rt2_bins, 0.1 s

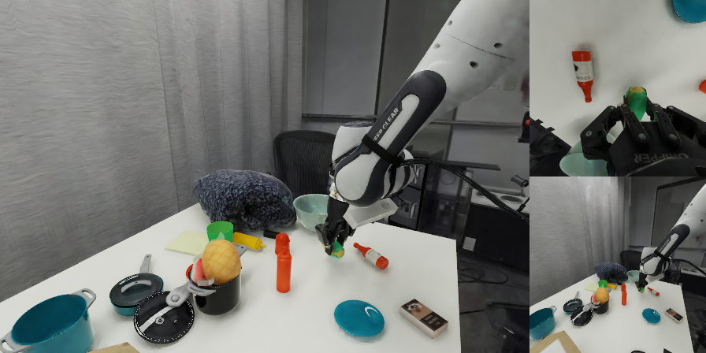R 577 -219 51, 12 -9 -99, 47 88 -2, 34. Camera 368 447 487, 51 -80 -32, -84 -54 -1

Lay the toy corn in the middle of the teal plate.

0 128 128 128 128 128 128 255
